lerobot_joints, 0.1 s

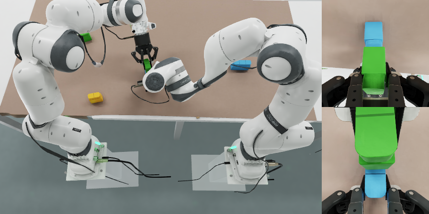R joints 2 24 59 -130 -78 140 105, 331 83 27, 48 13 -87, 26 -97 0, 31. L joints -16 20 -16 -108 -21 96 -35, 381 94 85, -64 -18 -75, 25 -97 1, 31. Camera -216 0 1034, 37 2 -93, 3 -100 -1
{"right_j1.pos": 1.6, "right_j2.pos": 23.7, "right_j3.pos": 58.8, "right_j4.pos": -129.5, "right_j5.pos": -78.4, "right_j6.pos": 139.7, "right_j7.pos": 104.8, "right_grip.pos": 35, "left_j1.pos": -15.6, "left_j2.pos": 20.3, "left_j3.pos": -16.0, "left_j4.pos": -107.7, "left_j5.pos": -21.5, "left_j6.pos": 95.7, "left_j7.pos": -34.8, "left_grip.pos": 35}

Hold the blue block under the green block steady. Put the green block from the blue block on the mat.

{"right_j1.pos": 1.8, "right_j2.pos": 23.9, "right_j3.pos": 58.6, "right_j4.pos": -129.5, "right_j5.pos": -78.7, "right_j6.pos": 139.7, "right_j7.pos": 104.9, "right_grip.pos": 0, "left_j1.pos": -15.6, "left_j2.pos": 18.3, "left_j3.pos": -16.0, "left_j4.pos": -107.6, "left_j5.pos": -21.6, "left_j6.pos": 93.6, "left_j7.pos": -36.1, "left_grip.pos": 1}
